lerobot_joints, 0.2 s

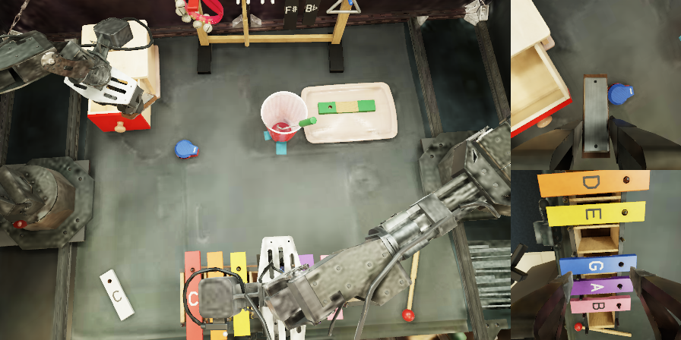R joints 27 23 -31 -5 87 27, -217 -9 225, 0 18 -98, 100 0 0, 59. L joints 39 -25 38 -9 60 -21, 150 235 165, 7 -29 -95, -47 -86 23, 25. Camera -201 6 854, 28 0 -96, -6 -100 -1
{"right_j1.pos": 27.0, "right_j2.pos": 23.3, "right_j3.pos": -30.9, "right_j4.pos": -4.9, "right_j5.pos": 87.2, "right_j6.pos": 27.0, "right_grip.pos": 99, "left_j1.pos": 38.6, "left_j2.pos": -24.7, "left_j3.pos": 38.4, "left_j4.pos": -8.8, "left_j5.pos": 60.4, "left_j6.pos": -21.0, "left_grip.pos": 41}

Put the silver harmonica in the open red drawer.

{"right_j1.pos": 27.0, "right_j2.pos": 23.3, "right_j3.pos": -30.9, "right_j4.pos": -4.9, "right_j5.pos": 87.2, "right_j6.pos": 27.0, "right_grip.pos": 100, "left_j1.pos": 41.4, "left_j2.pos": -24.4, "left_j3.pos": 37.8, "left_j4.pos": -3.7, "left_j5.pos": 63.1, "left_j6.pos": -31.1, "left_grip.pos": 0}
